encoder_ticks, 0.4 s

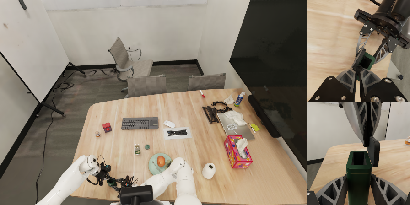R joints -26 -80 -41 -92 60 -29 -36, 291 215 41, 39 90 -21, 92 -40 0, 32. L joints 63 -15 -52 -115 -9 37 -75, 310 237 104, -5 -32 -95, -99 -9 8, 0. Camera -122 -66 1248, 70 -4 -71, -9 -100 -3
1747,1143,1582,1000,2730,1721,1638,32,2766,1879,1458,736,1948,2465,1200,0

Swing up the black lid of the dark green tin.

1747,1143,1582,1001,2731,1721,1639,22,2765,1887,1453,732,1940,2467,1201,0
